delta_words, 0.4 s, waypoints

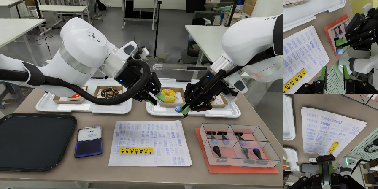R 169 416 428, -55 82 -13, 27 3 -96, 14. L 67 364 422, 76 64 -11, 60 -75 -26, 37. Camera 573, 2 63 78, 100 -3 0

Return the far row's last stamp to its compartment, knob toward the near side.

R right 42 down 9 near 3 tipaway 3 ccw 11 tipright 5 close 14 L right 5 down 1 near 8 tipnear 2 cw 11 tipright 3 open 1
